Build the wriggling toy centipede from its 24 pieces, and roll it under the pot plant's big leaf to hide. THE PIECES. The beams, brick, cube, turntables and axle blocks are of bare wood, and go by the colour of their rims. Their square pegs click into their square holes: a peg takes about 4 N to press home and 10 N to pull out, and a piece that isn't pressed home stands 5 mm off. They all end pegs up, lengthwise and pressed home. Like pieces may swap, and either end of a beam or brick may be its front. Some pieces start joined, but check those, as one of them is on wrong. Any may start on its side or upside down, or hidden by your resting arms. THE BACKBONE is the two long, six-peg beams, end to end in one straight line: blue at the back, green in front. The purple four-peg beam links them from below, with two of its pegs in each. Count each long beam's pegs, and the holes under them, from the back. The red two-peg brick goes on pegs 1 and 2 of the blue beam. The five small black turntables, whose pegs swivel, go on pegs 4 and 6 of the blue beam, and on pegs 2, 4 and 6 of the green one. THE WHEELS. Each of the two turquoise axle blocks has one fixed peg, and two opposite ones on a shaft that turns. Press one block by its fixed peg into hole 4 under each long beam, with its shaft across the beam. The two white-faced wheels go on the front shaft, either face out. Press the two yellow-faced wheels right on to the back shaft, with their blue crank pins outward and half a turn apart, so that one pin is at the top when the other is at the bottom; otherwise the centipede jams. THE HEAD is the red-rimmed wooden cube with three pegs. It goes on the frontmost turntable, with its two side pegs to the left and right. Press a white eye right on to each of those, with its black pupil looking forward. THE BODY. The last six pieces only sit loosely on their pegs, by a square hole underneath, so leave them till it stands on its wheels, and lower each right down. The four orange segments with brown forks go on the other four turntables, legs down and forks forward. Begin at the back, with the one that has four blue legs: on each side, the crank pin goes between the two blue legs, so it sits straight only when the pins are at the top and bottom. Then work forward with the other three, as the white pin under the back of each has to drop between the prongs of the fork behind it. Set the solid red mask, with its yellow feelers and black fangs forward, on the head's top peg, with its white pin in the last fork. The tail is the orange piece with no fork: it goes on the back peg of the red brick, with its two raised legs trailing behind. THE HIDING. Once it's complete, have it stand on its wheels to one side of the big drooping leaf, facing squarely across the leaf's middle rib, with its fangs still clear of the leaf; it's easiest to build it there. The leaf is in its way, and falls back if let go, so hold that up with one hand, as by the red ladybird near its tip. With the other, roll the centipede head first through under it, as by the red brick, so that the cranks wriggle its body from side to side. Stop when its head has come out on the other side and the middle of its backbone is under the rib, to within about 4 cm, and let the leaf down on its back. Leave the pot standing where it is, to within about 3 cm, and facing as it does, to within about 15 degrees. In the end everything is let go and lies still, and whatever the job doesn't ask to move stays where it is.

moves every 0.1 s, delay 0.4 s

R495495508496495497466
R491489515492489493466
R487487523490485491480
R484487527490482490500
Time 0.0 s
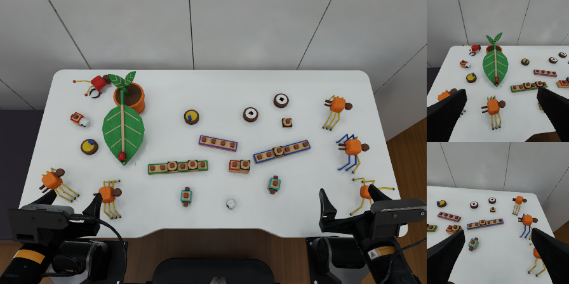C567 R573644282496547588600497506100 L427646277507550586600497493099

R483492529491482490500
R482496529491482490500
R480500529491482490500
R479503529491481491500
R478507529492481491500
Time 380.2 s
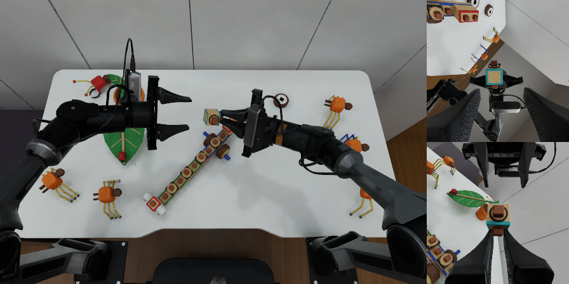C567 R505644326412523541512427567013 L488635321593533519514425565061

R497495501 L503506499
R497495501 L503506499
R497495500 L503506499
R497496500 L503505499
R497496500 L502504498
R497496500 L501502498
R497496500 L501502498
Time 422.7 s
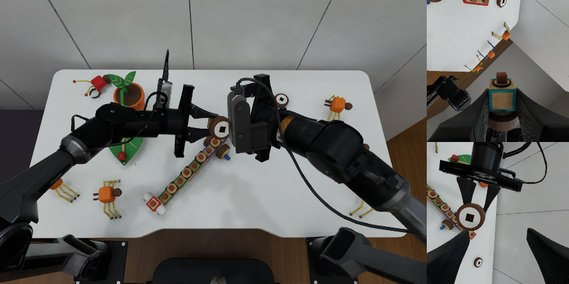C567 R513620320450562561498430571085 L504641318591539513519432571031

R511520528488512501500
R511520527488512501500
R512524527488512501500
R512526528488512501500
R513527529488512502500
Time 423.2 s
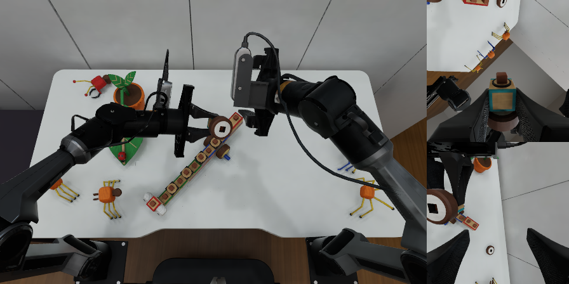C567 R518625333463574557514444582085 L504641318591539513519432571031

R515529528488512502500
R516531527489512502500
R517532527489513502500
R511522519492509501500
R511522518492509502500
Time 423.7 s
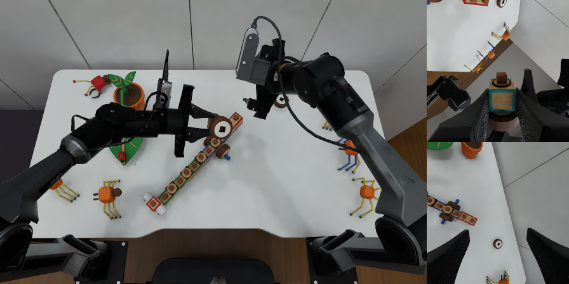C567 R524635345471581551529456585085 L504641318591539513519432571031

R513525519492509502500
R517531522490511502500
R512525516492508502500
R513525515493508502500
R515527515493509502500
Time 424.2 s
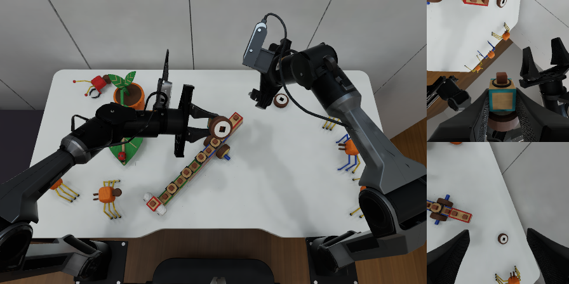C567 R530646354477586546541466584085 L504641318591539513519432571031

R518532519492511503500
R513524516494509502500
R514525515494508502500
R515527515494509503500
R519532517493510503500
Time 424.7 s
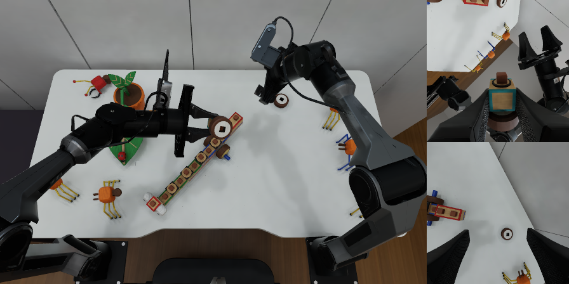C567 R538657361481590539553476581085 L504641318591539513519432571031

R514525513495508502500
R514526512495508502500
R516528512495509503500
R519534514494510503500
R515526511495508502500
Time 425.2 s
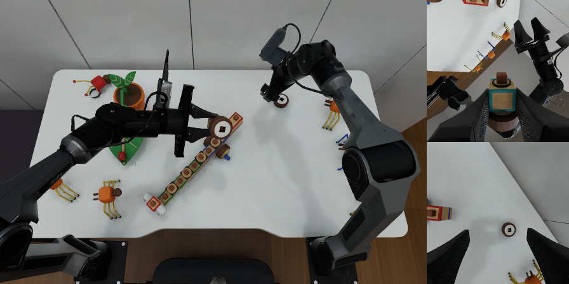C567 R545669366484593533563484576085 L504641318591539513519432571031

R514527509495508502500
R516529509495508503500
R518532510495509503500
R514527508495507503500
R511523507496506502500
